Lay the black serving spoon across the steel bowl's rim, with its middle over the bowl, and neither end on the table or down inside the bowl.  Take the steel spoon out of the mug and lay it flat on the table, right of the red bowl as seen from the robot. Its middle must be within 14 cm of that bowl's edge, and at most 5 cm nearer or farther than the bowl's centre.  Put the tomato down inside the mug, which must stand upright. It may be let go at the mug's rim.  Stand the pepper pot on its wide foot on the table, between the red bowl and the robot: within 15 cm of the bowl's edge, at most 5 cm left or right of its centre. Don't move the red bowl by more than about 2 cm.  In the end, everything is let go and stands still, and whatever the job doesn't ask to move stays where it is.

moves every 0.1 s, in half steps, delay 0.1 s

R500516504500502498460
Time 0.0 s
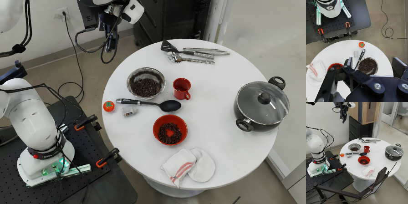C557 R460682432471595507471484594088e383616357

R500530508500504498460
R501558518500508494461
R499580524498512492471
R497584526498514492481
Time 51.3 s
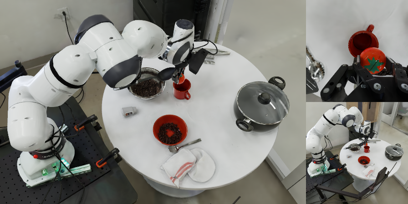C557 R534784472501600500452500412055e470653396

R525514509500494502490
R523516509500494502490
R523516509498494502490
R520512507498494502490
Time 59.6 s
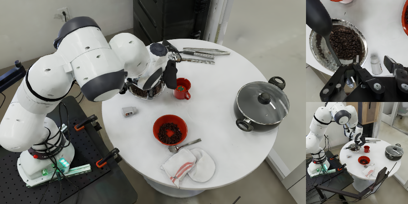C557 R496785451488598513500513401058e463638375

R456504474510474499500
R460504474510476499500
R467502480510476499500
R471500482510476499500
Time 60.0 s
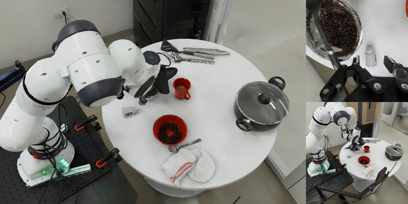C557 R484787445483598515512517402058e462637370

R477500485510478497500
R485498491510482497500
R494498496508486498500
R500496500508488496500
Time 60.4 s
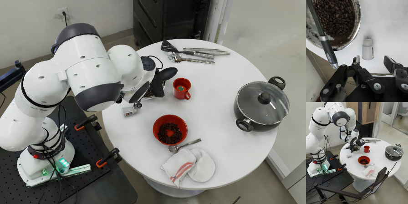C557 R478789441480597515519519404058e462637367

R506494502508488496500
R506494502508488496500
R508494502508488496500
R508496502506488496500
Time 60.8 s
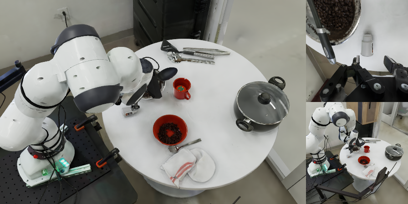C557 R475789440479597516522520404058e462637366

R510496503506490496500
R514494507506492496500
R521492509506494496500
R525492509506494496500
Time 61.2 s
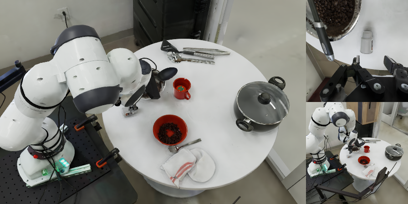C557 R473790439478596515524520405058e462637366

R527492511506494496500
R525492511506494496500
R523494511506496496500
R519496509
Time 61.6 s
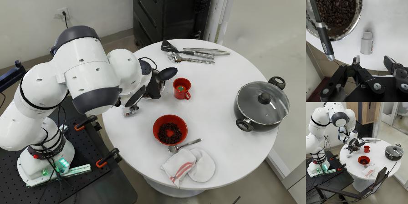C557 R474789440479596516526522406058e462637365

R512498507
R506500506
hold
hold
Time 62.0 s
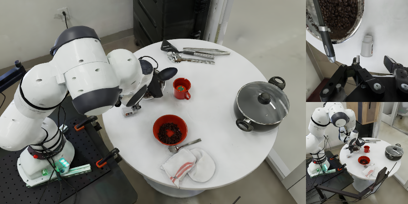C557 R477788440481597518527522406058e462637365

R496502500
R496502500
R496502500
R496502500
R496502500
R496502500
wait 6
R498496500498496504510
R494492502496492506510
